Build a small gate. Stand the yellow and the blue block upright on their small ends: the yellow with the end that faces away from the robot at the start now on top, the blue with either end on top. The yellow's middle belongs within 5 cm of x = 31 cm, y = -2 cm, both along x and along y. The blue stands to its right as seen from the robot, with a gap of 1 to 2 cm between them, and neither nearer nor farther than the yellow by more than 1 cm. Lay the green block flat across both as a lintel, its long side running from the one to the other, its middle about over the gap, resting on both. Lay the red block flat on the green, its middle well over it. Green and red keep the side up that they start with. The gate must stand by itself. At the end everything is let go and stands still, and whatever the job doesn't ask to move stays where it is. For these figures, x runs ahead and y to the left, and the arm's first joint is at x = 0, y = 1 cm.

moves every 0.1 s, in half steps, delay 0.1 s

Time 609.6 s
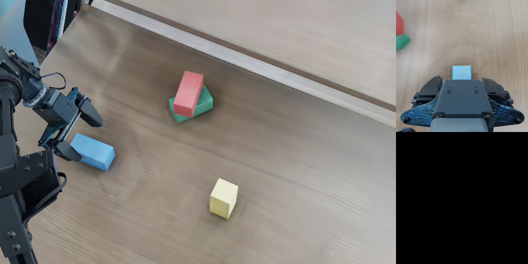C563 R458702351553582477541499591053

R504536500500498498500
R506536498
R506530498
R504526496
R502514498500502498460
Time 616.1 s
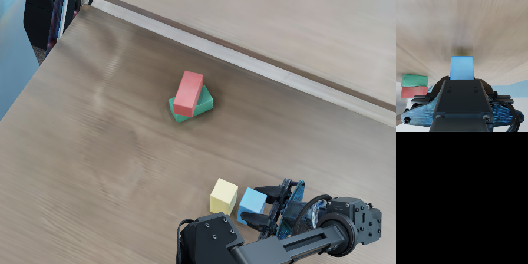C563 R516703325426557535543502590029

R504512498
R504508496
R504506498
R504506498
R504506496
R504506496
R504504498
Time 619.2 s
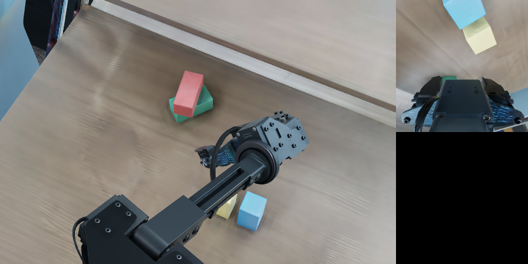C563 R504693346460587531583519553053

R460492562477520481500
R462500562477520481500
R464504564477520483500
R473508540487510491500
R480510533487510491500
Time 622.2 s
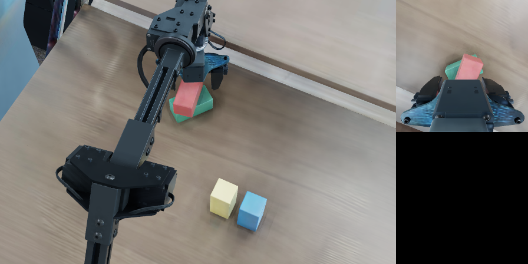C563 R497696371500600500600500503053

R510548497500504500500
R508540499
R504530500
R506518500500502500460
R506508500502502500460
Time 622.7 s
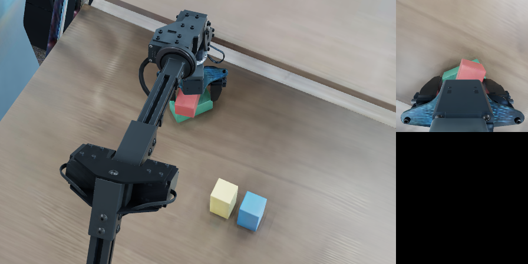C563 R497704371499600499600501503041

R506506500502502500460
R506504500502500500471
R506504500502500500471
R506504500502502500472
R500486500
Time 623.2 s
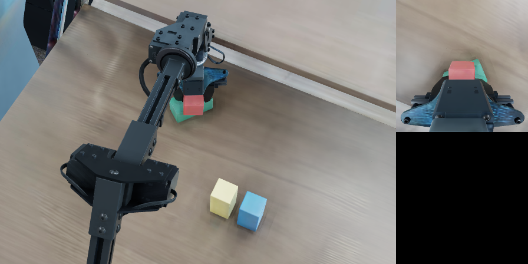C563 R497704371500600500600500503030

R496466502502500500490
R496438502
R496420502
R497436508
R497462508
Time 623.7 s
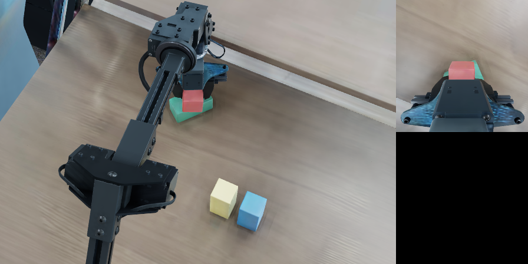C563 R497698370499600497600501503030

R498486502
R496488502
R496488502
R496488502
R498490502
R500492502
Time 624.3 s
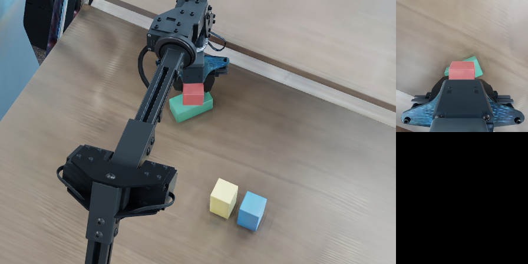C563 R497695370499600498600501502030

R500494500
hold
hold
hold
hold
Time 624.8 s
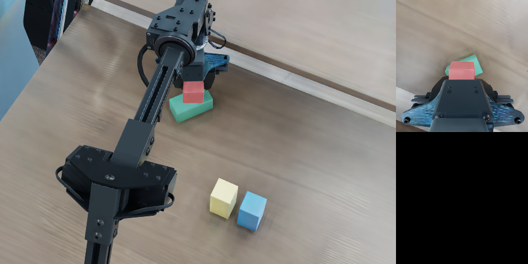C563 R497695371499600499600501502030

R493500488498486498490
R486498475498474498490
R476502460500466500490
R469510454502464500490
R463522448502462498490
R461530449502462498490
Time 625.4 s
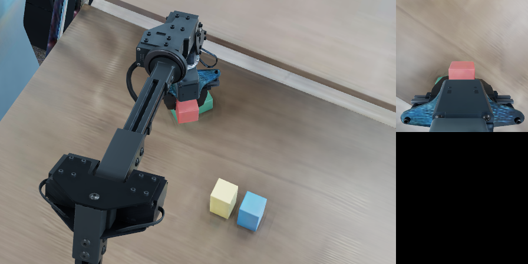C563 R492696361499600498596501526030

R474520468502476498490
R478524473502476500490
R478532471502470498490
R478532473498476500490
R481528483500474500490
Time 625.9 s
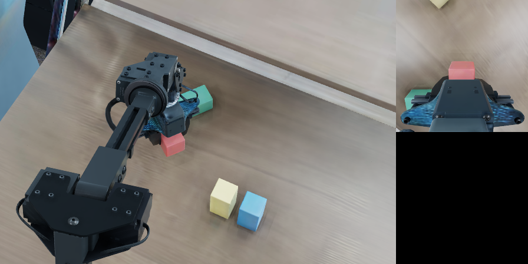C563 R486703352500600497589502546030

R487528487504472498490
R489528485502476498490
R491518491500486500490
R494514498500482500490
R496518500502478498490
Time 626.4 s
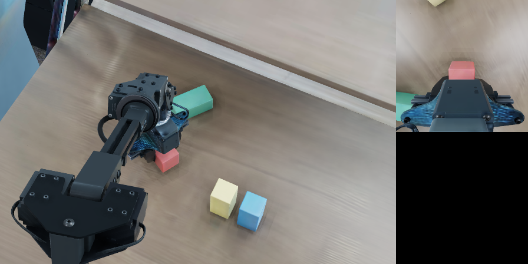C563 R484708350500600498580501560030

R496522496500480498490
R494522496498486500490
R496522500500494500490
R498518500
R498520498
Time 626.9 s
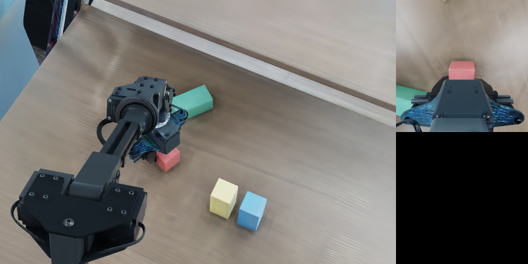C563 R484709350501600501575499566030

R498520498
R496518496
R496512498
R498510498
R498510498
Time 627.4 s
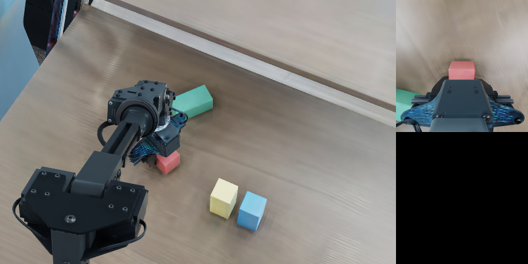C563 R484710350501600500575499566030

R498510498
R498510500
R498508500
R498504498
hold
hold
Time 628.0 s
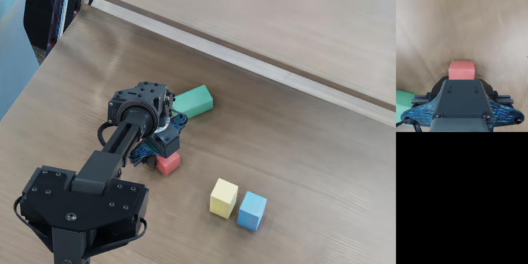C563 R484711350501600500575499566030

R500502500500498500517
R498502500500498500517
R500500500500500500514
hold
hold
hold
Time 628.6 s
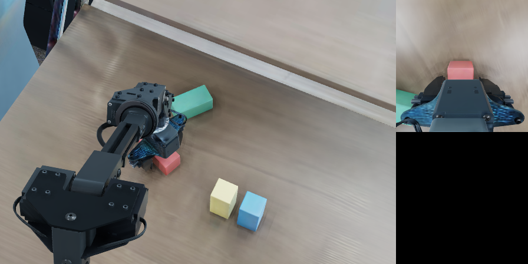C563 R484712350501600500574499567045

hold
R500470500500500500509
R502438500500502500509
R504440504500490500506
R505452512504476500500
R509466519502470502500
R515472521500468502500
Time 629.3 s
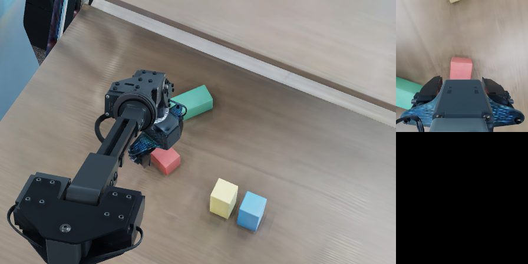C563 R484704350500600498563502578053

R518478527502466502500
R518484527502466502500
R522494525500468502500
R522498525498468502500
R522500525498468502500
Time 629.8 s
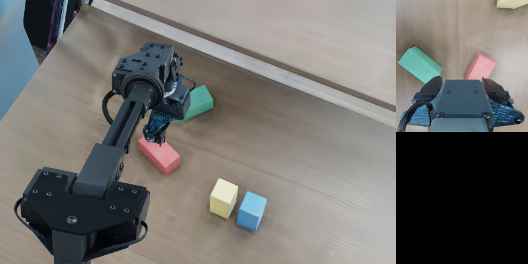C563 R488699358501600500532499595053

R520502525498468502500
R521504523498468502500
R521504523498468504500
R520506525500468504500
R518508525500468502500
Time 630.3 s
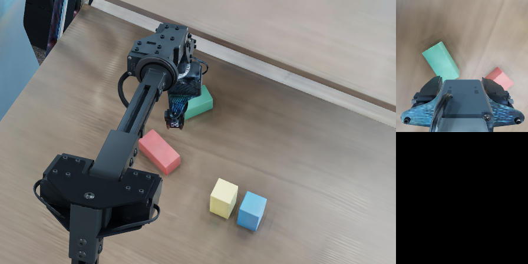C563 R491700364501600500503500600053

R513506513498482502500
R511506511498484502500
R511504513498480502500
R511504515498480502500
R508504506498490502500
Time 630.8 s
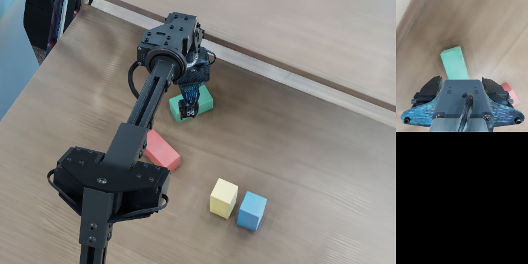C563 R494701369500600500479501598053

R510504505500488502500
R512502507500480502500
R511502509500480502500
R510504507500478502500
R508506506498474502500
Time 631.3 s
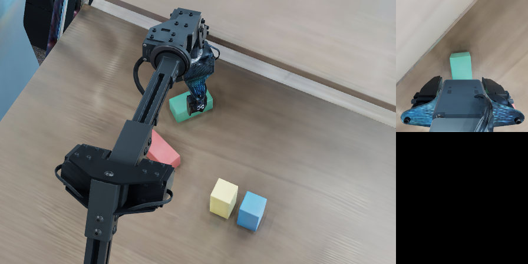C563 R495703371500600500462500592053

R506502502498486502500
R506500500
R506498498
R504498496
R504496498
R504498498
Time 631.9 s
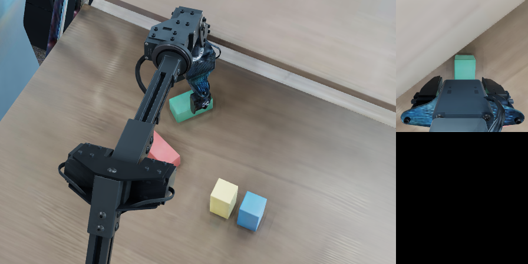C563 R495703372500600499455501590053

R504498498
hold
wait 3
R500514500
R498532500
R500542498
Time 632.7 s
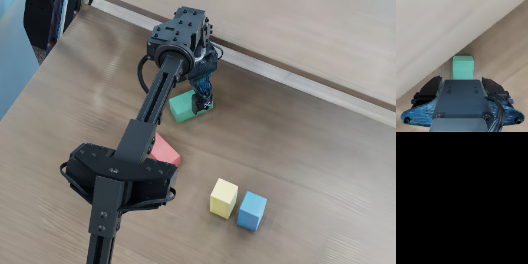C563 R496704371500600499456501590053

R500544500
R500538498
R500530500
R502518500502500500460
R502508500502500500460
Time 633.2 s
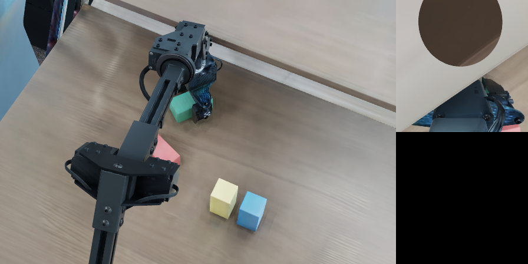C563 R496711372500600499456501590047

R500504500502500500460
R500504500502500498471
R500504500502500500471
R500504500502500500471
R500484502
